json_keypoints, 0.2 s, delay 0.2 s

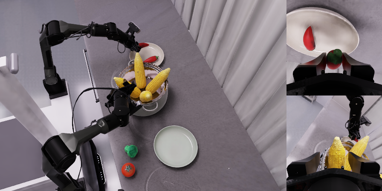R 312 23 177, 17 89 -42, 84 9 53, 66. L 484 314 86, 60 13 -79, -28 96 -6, 31. Camera 216 -600 1073, 17 51 -84, 95 -32 0
{"right": {"points": [291.7, -84.6, 226.7, 276.0, 18.9, 154.1, 348.2, 26.3, 199.6]}, "left": {"points": [411.8, 298.5, 180.9, 476.9, 338.2, 84.8, 491.0, 289.3, 87.7]}}

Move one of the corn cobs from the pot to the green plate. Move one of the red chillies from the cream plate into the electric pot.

{"right": {"points": [297.2, -57.0, 210.7, 280.1, 47.7, 140.1, 352.0, 55.4, 186.3]}, "left": {"points": [411.7, 298.4, 180.8, 481.2, 323.2, 85.6, 486.7, 304.0, 86.7]}}
